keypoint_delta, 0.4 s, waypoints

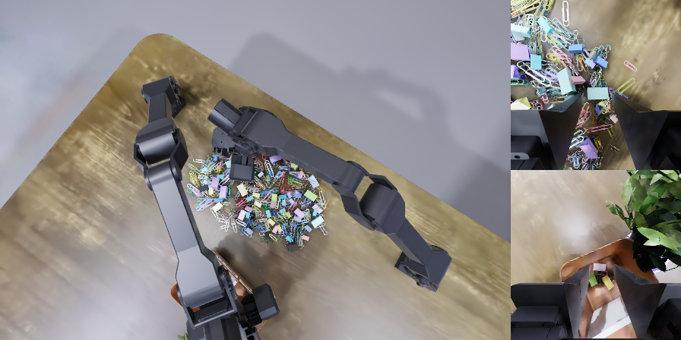R -30 670 -214, 23 83 -51, -92 2 -38, 35. L -38 739 213, -20 97 14, 13 -12 99, 42. Camera 772, 0 98 20, 100 0 0

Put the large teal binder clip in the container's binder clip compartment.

R483453538499517537491522534 L498509501498501481502497518
